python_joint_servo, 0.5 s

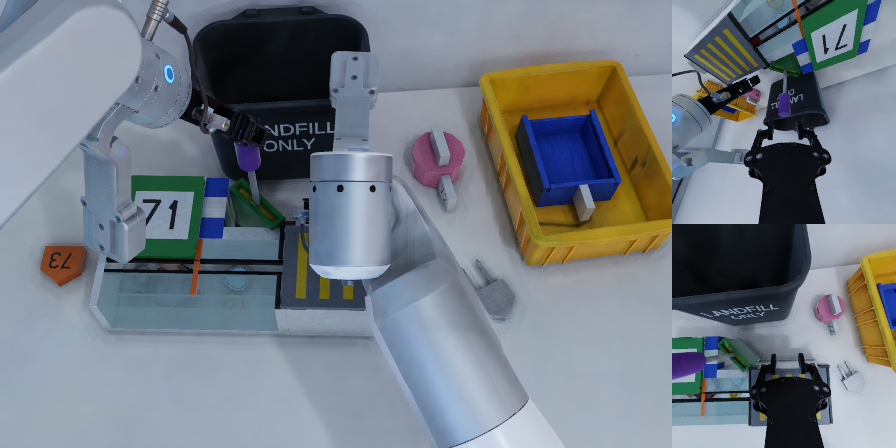R joints 47 -7 -25 -68 76 61 -77, 609 -49 87, 54 -3 -84, -6 -100 0, 40. L joints -96 20 86 -60 73 -65 -16, 624 56 217, 42 -30 -85, 51 86 -5, 38. Camera 203 -19 744, 51 -2 -86, -4 -100 0
right.servo_j([0.818, -0.123, -0.431, -1.187, 1.321, 1.056, -1.337])
right.gripper.move(0.040)
left.servo_j([-1.677, 0.348, 1.506, -1.050, 1.279, -1.128, -0.281])
left.gripper.move(0.038)

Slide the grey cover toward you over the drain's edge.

right.servo_j([0.843, -0.066, -0.520, -1.180, 1.415, 0.994, -1.342])
left.servo_j([-1.746, 0.320, 1.648, -1.014, 1.327, -1.098, -0.120])
